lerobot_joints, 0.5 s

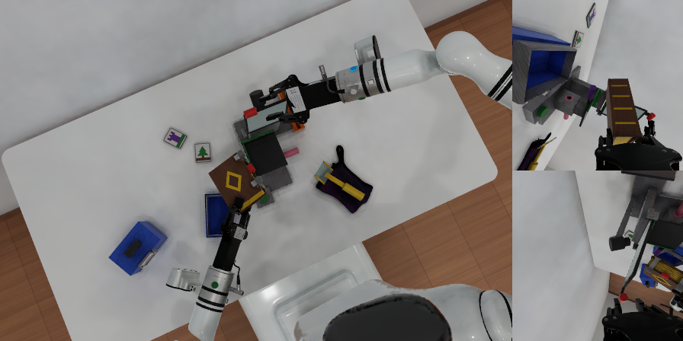R joints 49 69 -132 -68 -33 -47 254, 452 -48 307, 27 85 -46, -90 5 -43, 32. L joints 10 -97 139 76 -7 43 233, 311 84 182, 72 -69 -7, 34 25 91, 40. Camera 275 76 1087, 10 -6 -99, -44 -90 1
{"right_j1.pos": 49.1, "right_j2.pos": 69.5, "right_j3.pos": -132.2, "right_j4.pos": -67.8, "right_j5.pos": -32.7, "right_j6.pos": -47.1, "right_j7.pos": 254.0, "right_grip.pos": 51, "left_j1.pos": 10.4, "left_j2.pos": -96.8, "left_j3.pos": 139.3, "left_j4.pos": 76.5, "left_j5.pos": -7.3, "left_j6.pos": 43.2, "left_j7.pos": 233.2, "left_grip.pos": 64}

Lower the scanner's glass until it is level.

{"right_j1.pos": 48.7, "right_j2.pos": 70.8, "right_j3.pos": -131.8, "right_j4.pos": -66.6, "right_j5.pos": -32.6, "right_j6.pos": -47.3, "right_j7.pos": 252.9, "right_grip.pos": 49, "left_j1.pos": 20.0, "left_j2.pos": -89.7, "left_j3.pos": 139.7, "left_j4.pos": 95.3, "left_j5.pos": -15.9, "left_j6.pos": 29.3, "left_j7.pos": 224.4, "left_grip.pos": 39}
